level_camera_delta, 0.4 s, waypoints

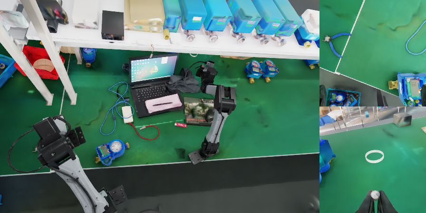R 477 967 879, 2 23 97, 99 11 -5, 7. L -261 770 232, -23 87 44, 89 1 45, 98. Camera 1095, 15 87 47, 99 -17 0

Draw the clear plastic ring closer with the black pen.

R496476538518497491493 L500500500
